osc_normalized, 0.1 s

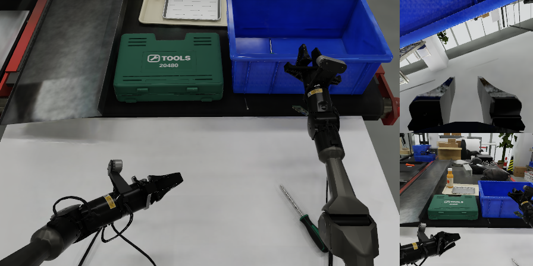R 753 -320 255, 99 -2 15, -3 94 34, 35. L 390 45 199, 48 -87 -12, 33 31 -89, 54. Camera 1 1 883, 61 -2 -79, -3 -100 1

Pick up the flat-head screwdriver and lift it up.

[-0.002, 0.000, 0.012, 0.000, 0.000, 0.000, 0.17, 0.000, 0.000, 0.000, 0.000, 0.000, 0.000, -0.26]
